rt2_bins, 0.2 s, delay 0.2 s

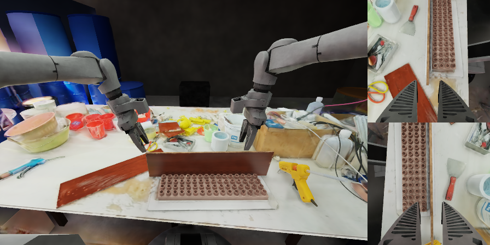R 304 -245 206, 1 7 -100, 100 -1 1, 52. L 306 200 201, 2 -32 -95, -100 0 -2, 52. Base. Camera -240 23 592, 89 0 -46, -1 -100 -1

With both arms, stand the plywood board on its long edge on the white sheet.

0 128 128 129 128 128 128 141 128 128 129 128 128 128 140 128 128 128
